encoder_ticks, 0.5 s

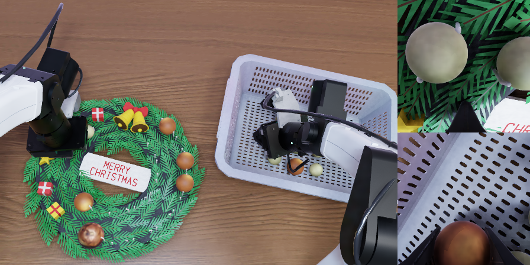R joints -12 102 48 -15 -24 -26, 356 -247 31, 40 34 -85, 38 -91 -19, 33. L joints -16 111 67 -48 6 -16, 311 150 29, -4 -11 -99, 3 -99 11, 0. Camera 4 -7 833, 40 -11 -91, -3 -99 11
1917,3203,2594,1876,1775,1753,33,1871,3308,2807,1506,2118,1866,0

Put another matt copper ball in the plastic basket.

1922,3203,2591,1891,1763,1753,29,1873,3320,2786,1538,2112,1868,0
